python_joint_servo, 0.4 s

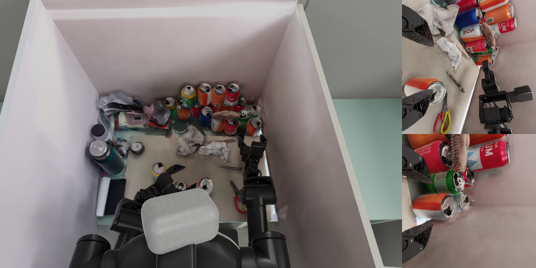R joints 5 -7 -1 -106 -12 27 -13, 554 -313 101, 91 -19 -38, -21 -98 0, 72. L joints 20 11 -22 -140 -25 47 -45, 342 -20 155, 49 -71 -51, -83 -56 -3, 78. Camera 35 -42 1292, 40 -2 -92, -2 -100 1
right.servo_j([0.091, -0.116, -0.025, -1.856, -0.216, 0.468, -0.226])
right.gripper.move(0.072)
left.servo_j([0.352, 0.191, -0.379, -2.446, -0.429, 0.828, -0.785])
left.gripper.move(0.078)

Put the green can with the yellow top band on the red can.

left.servo_j([0.651, 0.123, -0.160, -2.440, -0.187, 0.547, -0.406])
